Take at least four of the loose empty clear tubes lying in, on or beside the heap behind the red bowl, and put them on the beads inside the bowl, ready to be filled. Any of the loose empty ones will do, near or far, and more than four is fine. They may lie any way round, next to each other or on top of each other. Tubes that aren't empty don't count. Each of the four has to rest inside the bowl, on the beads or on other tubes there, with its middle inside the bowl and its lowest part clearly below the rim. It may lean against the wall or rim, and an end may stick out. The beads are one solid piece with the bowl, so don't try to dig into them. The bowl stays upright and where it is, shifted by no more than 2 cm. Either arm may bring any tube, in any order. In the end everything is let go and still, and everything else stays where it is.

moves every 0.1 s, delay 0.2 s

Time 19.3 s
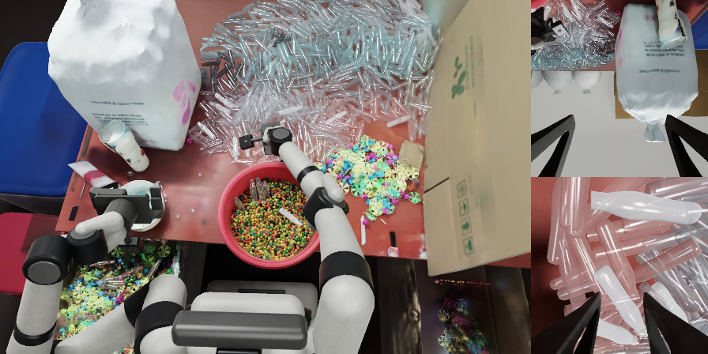C567 R497789401493598520479479595043e528698315 L425688325497560580400498498089e388705234

R498504498
R498504498501500501465
R498504498501500501465
R500500500500500500478
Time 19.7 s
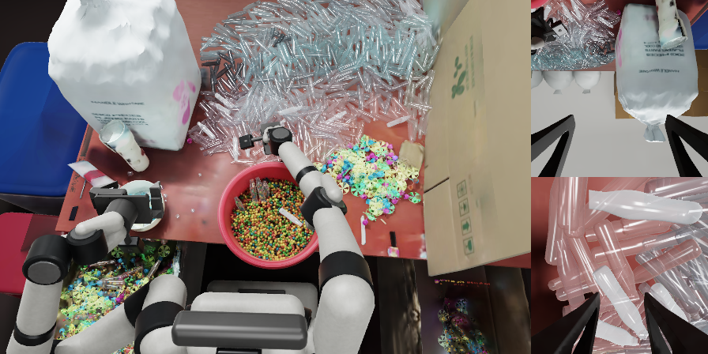C567 R497789400494598518479481596032e527698315 L425688325497560580400498498089e388705234

R500500500500500500494
R503500501501501500494
R502500501501500500493
R503501500
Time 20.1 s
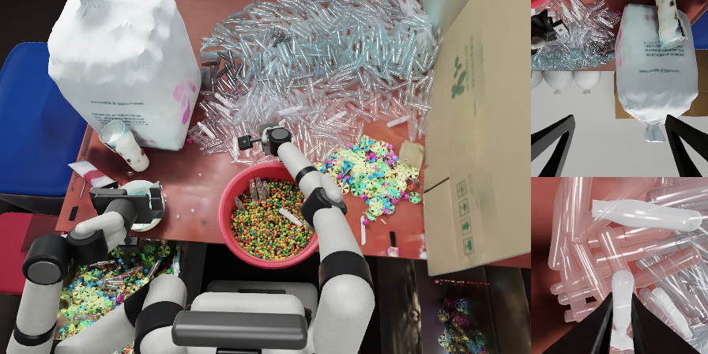C567 R495788401492597521479478595017e527698315 L425688325497560580400498498089e388705234

R504501500
R503501500
R504493501
R503486500
R503470501
